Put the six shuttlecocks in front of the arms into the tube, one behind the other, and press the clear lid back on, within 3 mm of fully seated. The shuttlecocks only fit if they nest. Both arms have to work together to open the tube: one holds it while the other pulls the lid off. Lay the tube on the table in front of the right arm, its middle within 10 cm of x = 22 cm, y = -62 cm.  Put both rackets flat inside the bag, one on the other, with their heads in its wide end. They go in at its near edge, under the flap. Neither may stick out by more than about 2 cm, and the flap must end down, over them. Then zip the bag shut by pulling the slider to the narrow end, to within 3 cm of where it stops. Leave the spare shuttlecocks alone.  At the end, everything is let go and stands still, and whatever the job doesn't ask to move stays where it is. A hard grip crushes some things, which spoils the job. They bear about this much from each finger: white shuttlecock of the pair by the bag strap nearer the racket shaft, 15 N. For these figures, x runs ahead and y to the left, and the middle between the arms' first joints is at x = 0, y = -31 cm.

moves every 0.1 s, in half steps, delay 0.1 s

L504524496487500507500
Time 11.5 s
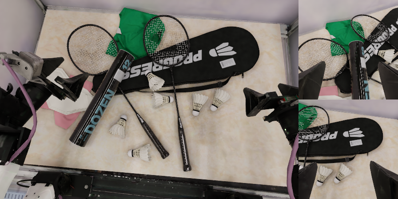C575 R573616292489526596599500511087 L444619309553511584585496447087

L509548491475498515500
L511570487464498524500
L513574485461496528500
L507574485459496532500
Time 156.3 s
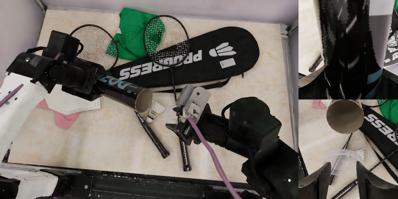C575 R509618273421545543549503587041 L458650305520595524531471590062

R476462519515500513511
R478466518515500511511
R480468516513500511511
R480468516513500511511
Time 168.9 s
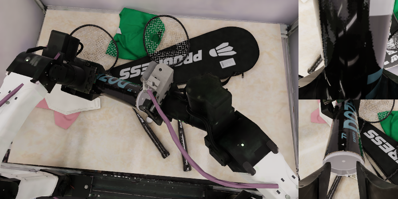C575 R492618285421545542548503587041 L457650306518595525530471591062

R490520503500500484511 L506498497
R496518502503500486511 L504498498
R496518502501498488511 L504498498
R496518500501498488511 L504498498
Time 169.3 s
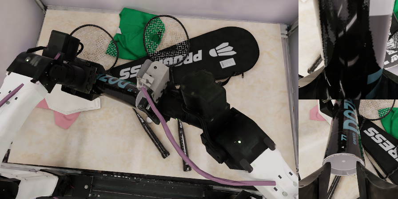C575 R492619285422547542549503587041 L457650305518595525530471591062

R496518500501498488511 L504500498
R496518500503498488511 L504500498
R496518502501498490511 L504498498
R496518502501498492511
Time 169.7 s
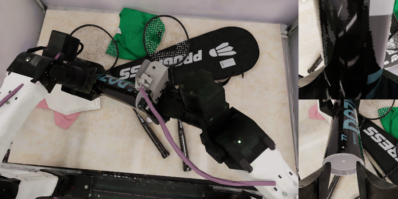C575 R492619285423549542549502587041 L457650305518595525530471591062

R496516502499500494511
R496516502500500496511 L504498498
R496514502500500496511 L506498497
R496512502500500498511 L506498497
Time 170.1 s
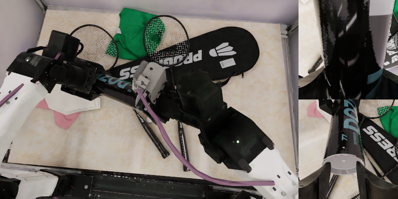C575 R492619285424550542548500588041 L457650306517595525531471591062

R496512502500500498511 L506498497
R496512502500500498511 L506498497
R496512502500500498511 L506498497
R496512502500500498511 L506498497
R496512502500500498511 L506498497
R496512502498502498511 L506498497
R496512502498502498511 L506498497
R496512502498500498511 L506498497
R496512504498500498511 L506498497
R496512504498500498511 L506498497
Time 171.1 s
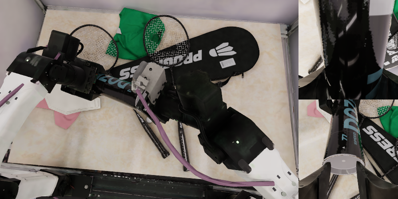C575 R491619285424550542548500588041 L457650306517595525531471591062

R496512504498500498490 L504498498
R496512504500500500490 L504498498
R498512504500502500491 L504498498
R496508502 L504498500
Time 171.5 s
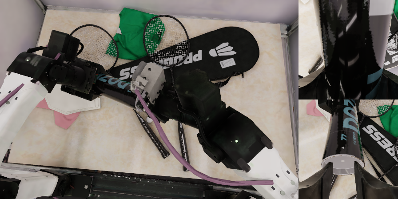C575 R492620285425551541548499588033 L457650305517595525531471591062

R496508502 L504498500
R496508502 L504498500
R496508502 L504498500
R496508502 L504498500
R496506502 L504498500
R511498493 L504498500
R525488485 L504498500
R534484480 L504498500
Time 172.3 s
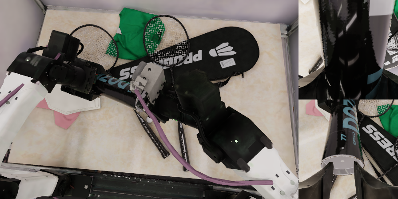C575 R492620285425551542548499588033 L457650305517595525531471591062

R532482483
R534480480
R536482482 L491500507
R540484480 L487502507
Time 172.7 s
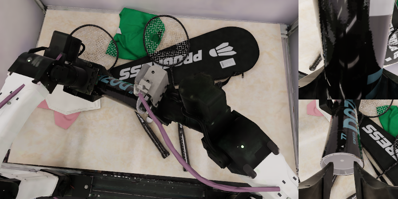C575 R493618283425550542548498588032 L459650304521595523532471590062

R542482480 L485502510503496506490
R546480479 L483502510503496506490
R548478481 L481504510503496508490
R550476479 L481506508501496508490
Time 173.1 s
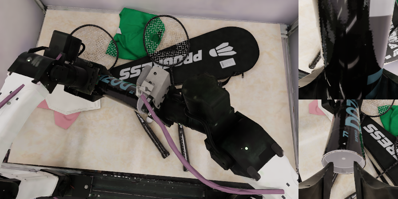C575 R494618282424550541547499588032 L460649304523595523532471590062

R548478479 L483508508501496508490
R542480482 L484508506501496508490
R535482484 L484508506501496508490
R529478485 L486508505501498506490
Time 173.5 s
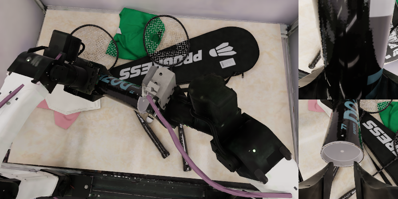C575 R497618281425552541547499588032 L460649304523595523532471590062

R525474487 L488508505501498506490
R521474488 L490506505
R513480491 L494506503
R503492494 L498506502
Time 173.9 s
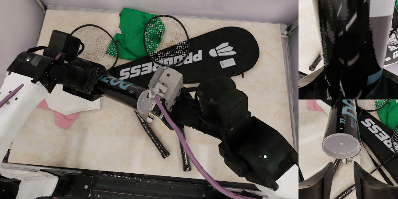C575 R500615280425551543549499587032 L459649305520595524532471590062

L500504500
R496508500 L500504500
R496506500 L500504500
R496506500
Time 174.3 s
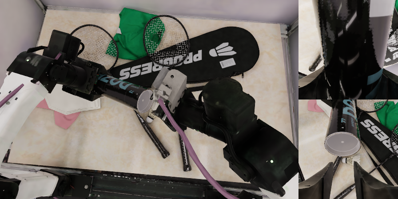C575 R501614279425550543549498587032 L459649305520595524532471590062

R496506502
R496506502
R496506502
R496506502
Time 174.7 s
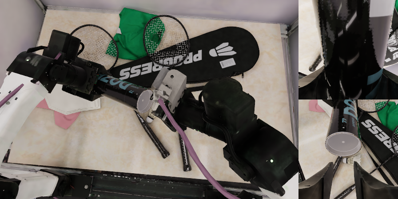C575 R501614279425551542548499588032 L459649305520595524532471590062

R498502502
hold
hold
hold
R500498500500500500540
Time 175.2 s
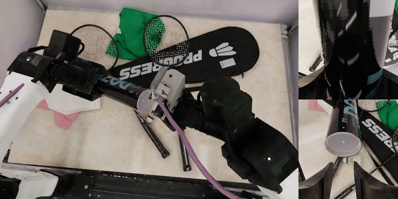C575 R500615279425551542548499588032 L459650305520595523532471590062

R500498500500500500540
R500498500500500500540
R500498500500500500517
R500498500500500500513
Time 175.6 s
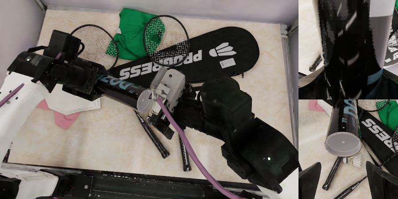C575 R500615279425551542548499588078 L459650305520595523532471590062

hold
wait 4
R498496502
R486502505
R479506510502500504500
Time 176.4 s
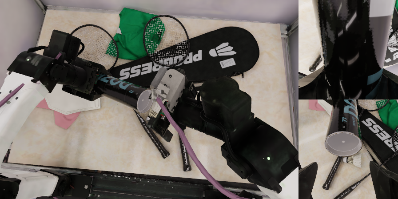C575 R500616279425552541548500588086 L459650305520595523532471590062

R475506511
R473504515505502506500
R473504511505502506500
R471506509
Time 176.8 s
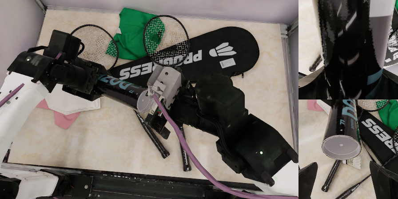C575 R499617281425552541548500588086 L459650305520595523532471590062

R473510509
R475512511
R477512510
R481510510
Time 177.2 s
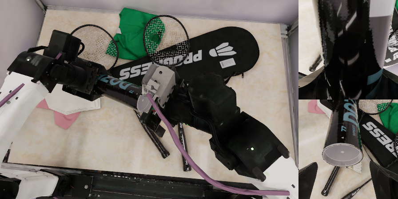C575 R496618282424551541548500588086 L458650305520595523532471590062

R484506506
R488502503
R490502501
R490502501
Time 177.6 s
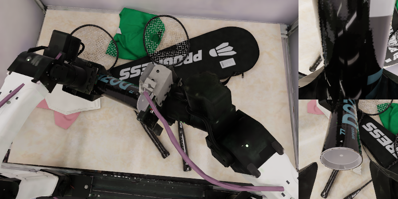C575 R495619283424551541548500588086 L458650305520595523532471590062

R490502501
R492504499
R496504500
hold
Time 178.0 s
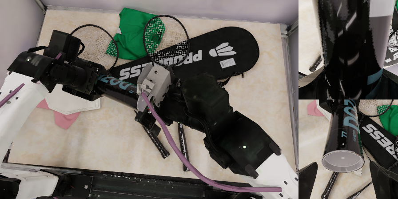C575 R494619283424550542548499587086 L458650305520595523532471590062

hold
hold
hold
R500500498500498500460
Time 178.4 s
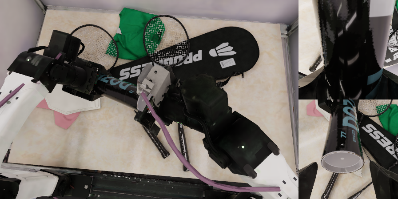C575 R494619283425550543549499587086 L458650305520595523532471590062

R502500498500498500460
R500500498500498500460
R502500500500500498460
R502500500500500498460
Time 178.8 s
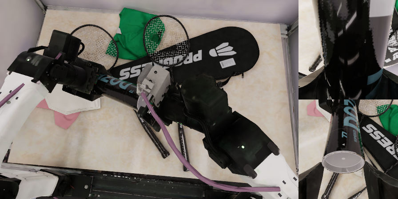C575 R493619283424550543549500587065 L458650305520595523532471590062

R502500500500500498460
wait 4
R508496497
R515490492
R525484485
R536478480
R542472474
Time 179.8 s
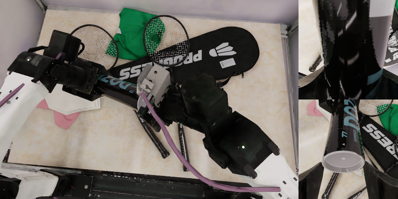C575 R494619283425550542549500587065 L459650305520595523532471590062

R547468471
R548470473
R536470478
R524474483
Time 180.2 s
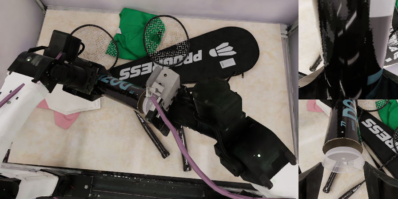C575 R499617280426552543550500587065 L459650305520595523533471590062

R523474486502496504490
R521468486505496506490
R521464486507496505490
R515464486507496507490
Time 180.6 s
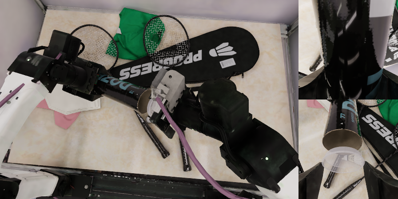C575 R501617279427553542550501586065 L459650305520595523533471590062

R511468491507496505490
R507472493507496505490
R506474495507496505490
R506474497507496505490
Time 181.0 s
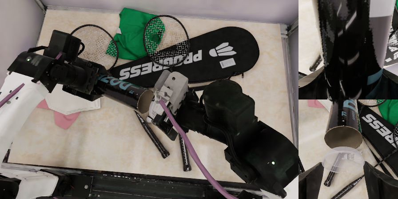C575 R502616278427553542550500587065 L459650305520595523533471590062

R506474497507496507490
R504474498505496506490
R502480496505498506490
R498488498
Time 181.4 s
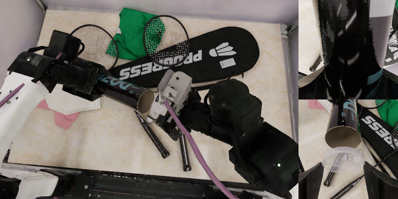C575 R503614278425551542549500587065 L459650305520595523533471590062

hold
R498506502
R498508502
R498508502
R498508502
R498508502
R498508502
R500508502
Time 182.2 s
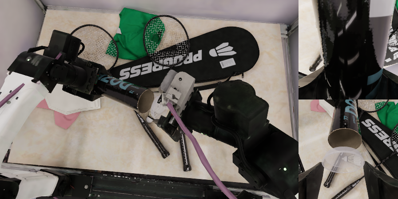C575 R503612277424549542548499588065 L459650305520595523532471590062

R500506502
R500504502
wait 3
R521524494493504491490
R541546488486506481490
R557560482481508476490
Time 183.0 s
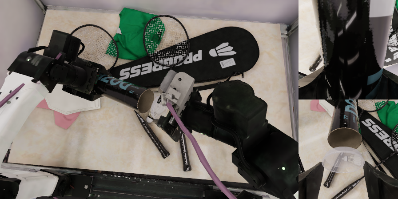C575 R504613277425550542549500587065 L459650305520595523532471590062

R572572475477510468490
R577576468476510466490
R579574464476508466490
R583574462476508464490
